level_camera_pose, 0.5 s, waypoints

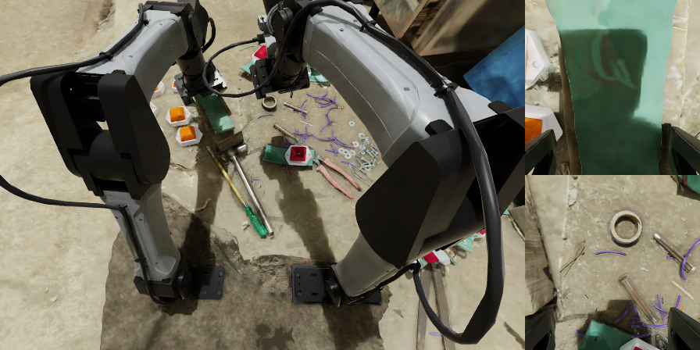R 33 381 379, -13 89 44, 96 0 28, 72. L -158 465 422, -6 97 23, 88 -6 46, 71. Camera 563, 1 93 37, 100 -1 0
R508595345487589544596500528072 L460616356494597523588494546071

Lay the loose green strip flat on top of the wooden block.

R508595345487589544596500528071 L450603352496595530592492538072
